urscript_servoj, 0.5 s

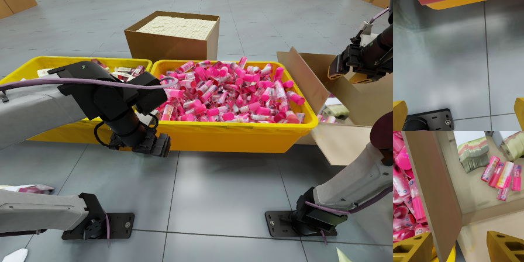R joints -22 98 119 -87 -3 -2, 336 -438 305, 40 -10 -91, -32 -95 -4, 48. L joints -47 73 71 -80 -6 -37, 162 158 183, 16 -3 -99, -18 -98 0, 94. Camera -87 13 566, 64 -1 -77, -1 -100 0
servoj([-0.3863, 1.7070, 2.0835, -1.5237, -0.0526, -0.0365]) # right
rq_move(126) # right
servoj([-0.8247, 1.2751, 1.2376, -1.3988, -0.0970, -0.6387]) # left
rq_move(2) # left

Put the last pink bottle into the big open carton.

servoj([-0.1817, 1.5525, 2.0018, -1.5900, -0.0037, 0.0395]) # right
rq_move(125) # right
rq_move(1) # left
